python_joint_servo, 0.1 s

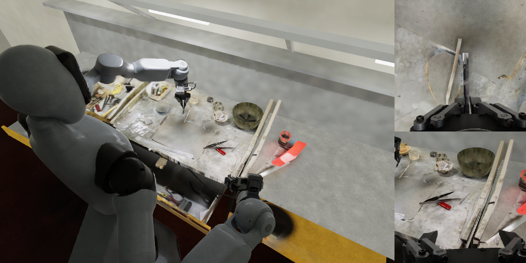R joints -132 49 109 123 51 -36 -55, 298 -437 242, 73 33 -60, 41 -91 -1, 90. L joints 151 80 -95 -42 0 -26 65, 681 99 56, 13 6 -99, -49 87 -1, 8. Camera -191 -534 1009, 57 35 -74, 52 -85 0
right.servo_j([-2.307, 0.854, 1.907, 2.141, 0.893, -0.627, -0.960])
right.gripper.move(0.090)
left.servo_j([2.628, 1.403, -1.664, -0.740, 0.002, -0.451, 1.137])
left.gripper.move(0.008)

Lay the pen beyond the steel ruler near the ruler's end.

left.servo_j([2.626, 1.400, -1.665, -0.744, 0.000, -0.448, 1.139])
left.gripper.move(0.000)
